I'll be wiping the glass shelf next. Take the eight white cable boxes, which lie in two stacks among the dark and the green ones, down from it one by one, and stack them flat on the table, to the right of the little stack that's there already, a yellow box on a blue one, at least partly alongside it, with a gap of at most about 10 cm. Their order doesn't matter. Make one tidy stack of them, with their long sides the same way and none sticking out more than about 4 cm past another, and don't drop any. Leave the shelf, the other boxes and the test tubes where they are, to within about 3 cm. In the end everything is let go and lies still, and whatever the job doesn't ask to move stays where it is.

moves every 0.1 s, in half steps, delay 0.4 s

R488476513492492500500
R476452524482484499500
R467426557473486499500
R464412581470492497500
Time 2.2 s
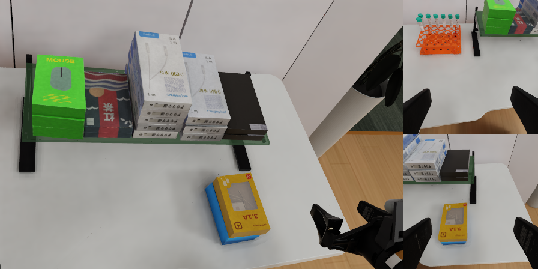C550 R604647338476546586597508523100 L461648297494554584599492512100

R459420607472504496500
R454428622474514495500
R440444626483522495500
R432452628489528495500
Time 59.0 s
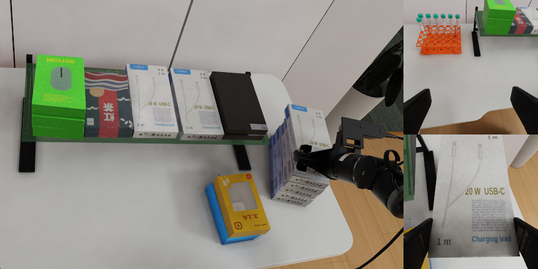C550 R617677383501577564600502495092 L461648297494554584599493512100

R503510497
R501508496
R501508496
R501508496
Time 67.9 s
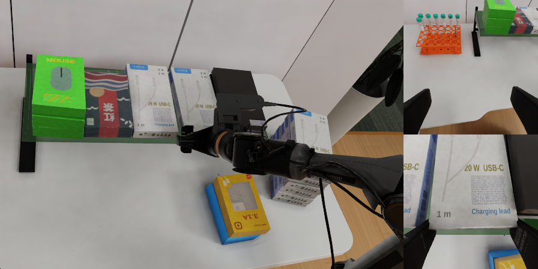C550 R550678388485573566598503519090 L461648297494554584599493512100

R614410481498490499490
R643452475496492499490
R653488469497494497490
R651514469496502499490
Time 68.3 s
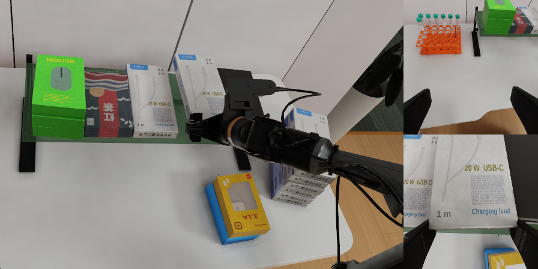C550 R554662388483573566598503522090 L461648297494554584599493512100

R646524469498508501490
R643532473499520504490
R640538476501528502490
R622548481503534503490
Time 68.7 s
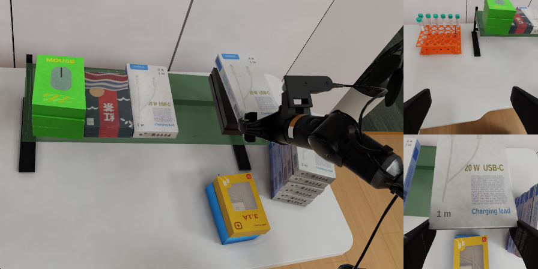C550 R581657383484575564597502523090 L461648297494554584599493512100

R608554487505536504490
R576554495505530504490
R554550499506524502490
R530542504507516504490
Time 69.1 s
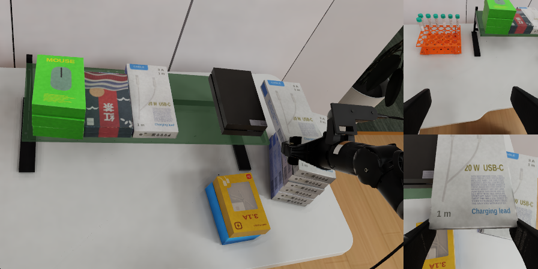C550 R606664378493577564600502508090 L461648297494554584599493512100

R519538507505512504490
R510522509503506503490
R505514506
R501510502
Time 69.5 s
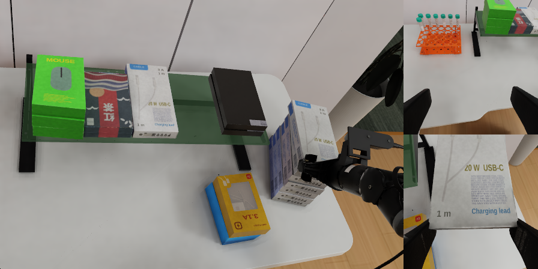C550 R616673376502576565600502495090 L461648297494554584599493512100

R499510502
R500510500
R500508500
R500508500
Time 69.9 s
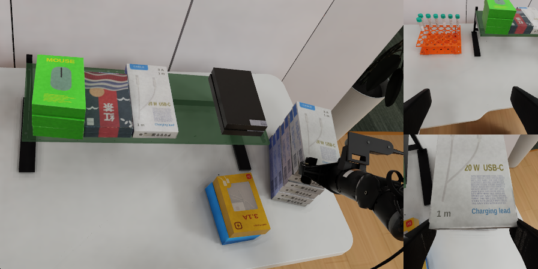C550 R618675377503574567600502493090 L461648297494554584599493512100

R500506500
R500504500
hold
R500500500500500500514
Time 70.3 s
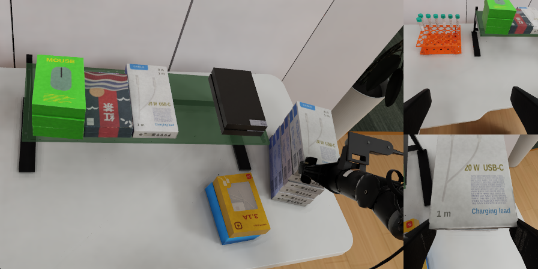C550 R618676377503574567600503492090 L461648297494554584599493512100

R500500500500500500511
R500500500500500500508
hold
R499496502
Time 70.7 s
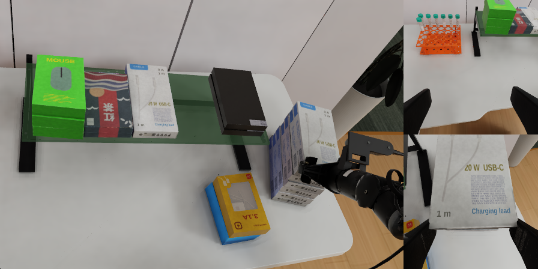C550 R618676377503574567600503491091 L461648297494554584599493512100

R499496502
R496464501
R494432500
R462406502502486501500
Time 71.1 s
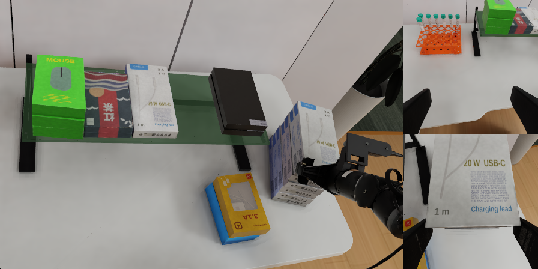C550 R618677377503576565600504491099 L461648297494554584599493512100

R435398502502470499500
R404420499503458497500
R390442499503452497500
R368468497502454501500
R356480500502458499500
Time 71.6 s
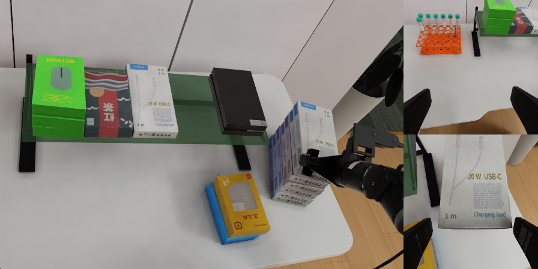C550 R613666378499575566600505496099 L461648297494554584599493512100

R348496502502468499500
R346504506504474499500
R346510507506486500500
R341510510508492502500
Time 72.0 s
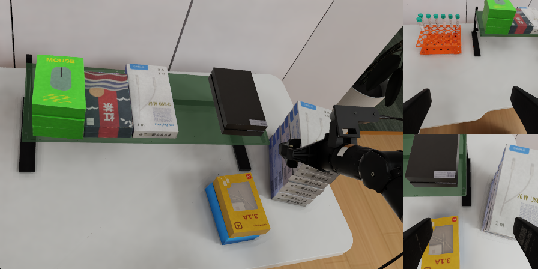C550 R595659377483574565598505520099 L461648297494554584599493512100

R338508512509502505500
R338510512509508505500
R345514509508516502500
R352516509506522500500
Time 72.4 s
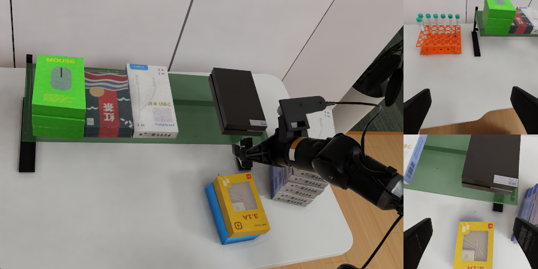C550 R570663376475576560594504534099 L461648297494554584599493512100

R373514507506524500500
R394510507506524500500
R440500506506516500500
R473492507506510500500
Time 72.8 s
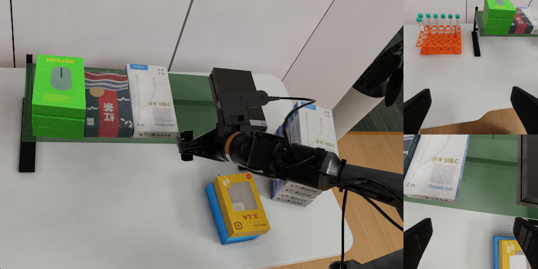C550 R539668377477574563595505530099 L461648297494554584599493512100

R494488505505504497500
R500486506505502497500
R500486506
R500488506
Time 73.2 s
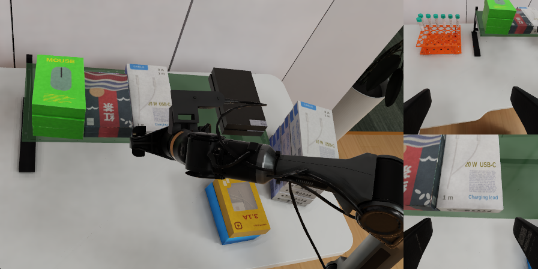C550 R526671377483574565598505521099 L461648297494554584599493512100

R501490504
R501494504
hold
hold
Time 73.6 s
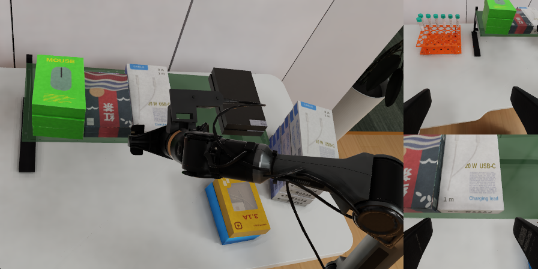C550 R526670378484574566598504519099 L461648297494554584599493512100

hold
hold
hold
R501516496500494500500
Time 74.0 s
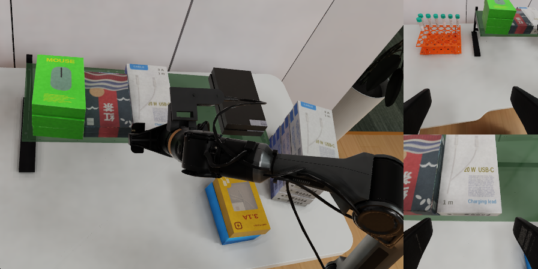C550 R526670378484573567598503519099 L461648297494554584599493512100

R502534492501490498500
R503550488501486498500
R502556486500484500500
R498540491498488501500
R497524497498492501500
R497512503
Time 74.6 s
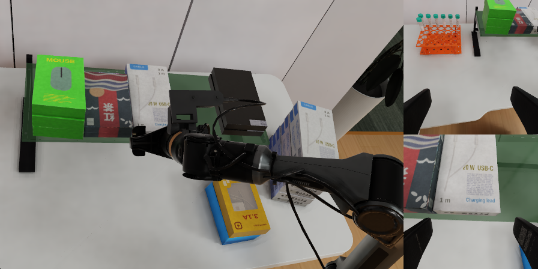C550 R527673378484573567597500523099 L461648297494554584599493512100

R500510506
R501510513
R497508516
R494504519
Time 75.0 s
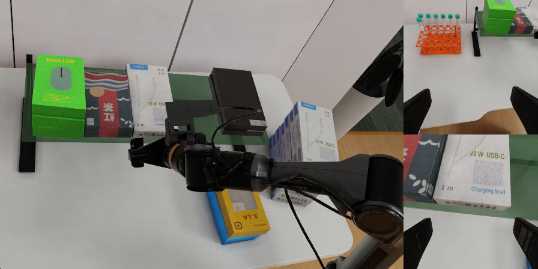C550 R526677376480572566596501529099 L461648297494554584599493512100

R492502521
R489502516
R487502511
R484502506
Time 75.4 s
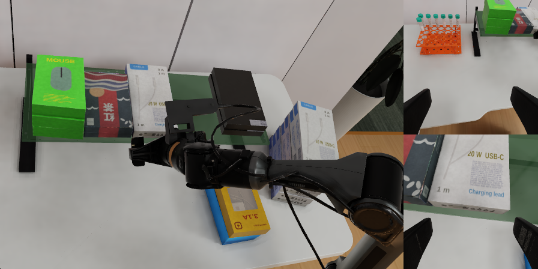C550 R527678379481573566596499529099 L461648297494554584599493512100

R482502503
R484504504496508505500
R484506506496514505500
R495504511496520505500
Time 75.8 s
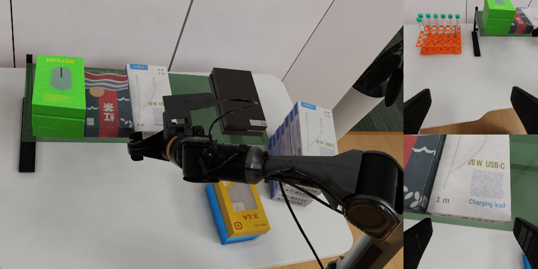C550 R525678381481572566596499529099 L461648297494554584599493512100

R506504514497524503500
R509504511497518503500
R508502507497512503500
R506502502497508503500
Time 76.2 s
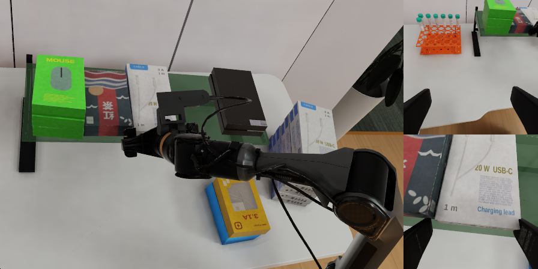C550 R523678383483572567597499526099 L461648297494554584599493512100

R504502499497506503500
R502502499497506503500
R504504499497506503500
hold
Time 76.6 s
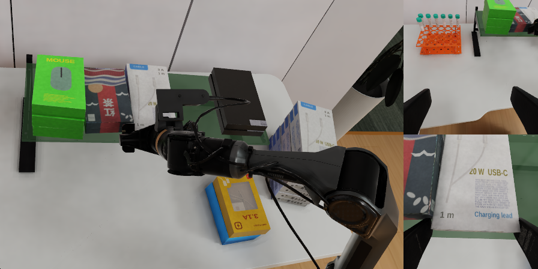C550 R523678384486572568598499521099 L461648297494554584599493512100

hold
hold
hold
hold
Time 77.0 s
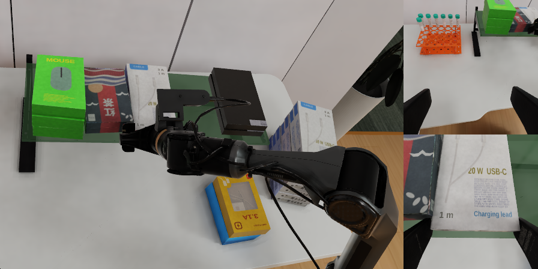C550 R523678384487572568598500519099 L461648297494554584599493512100

R500500500500500500471
R500500500500500500471
R500500500500500500483
R500500500500498500489
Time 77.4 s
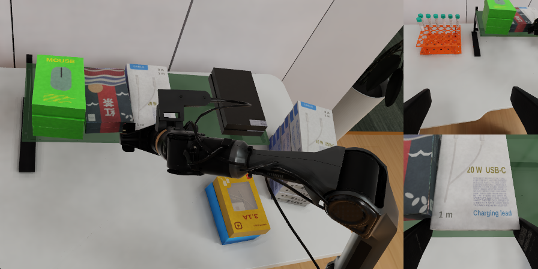C550 R523678384487573567598501518099 L461648297494554584599493512100

R500500500500498500489
R500500500500500500489
R508478500500498500490
R515454498500494500490
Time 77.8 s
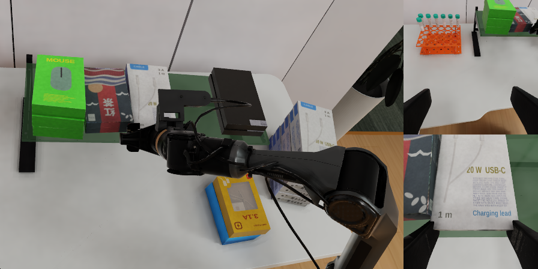C550 R524678384487573568598501518082 L461648297494554584599493512100

R545432496500488500490
R573416494500484500490
R607422491500480500490
R622432489500476500490
R633450486500476500490
R635464485501478502490
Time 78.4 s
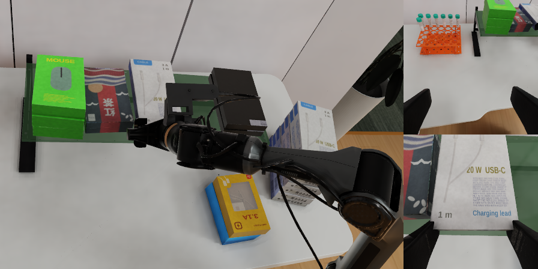C550 R530670384485573567598501521082 L461648297494554584599493512100

R637474486501484502490
R635478485501490502490
R635478485501498502490
R635478487503502503490
